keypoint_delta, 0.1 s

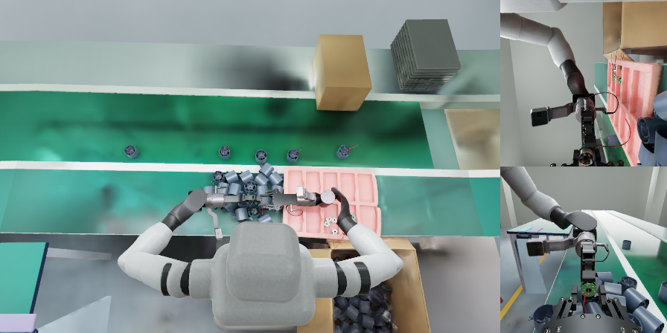R 48 1173 257, -100 0 -1, -1 0 100, 30. L 24 1167 257, 100 0 1, 0 100 0, 22. Camera 1347, -1 95 32, 100 1 0

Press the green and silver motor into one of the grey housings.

R500500500500500494500500507 L500500500500478500500522500
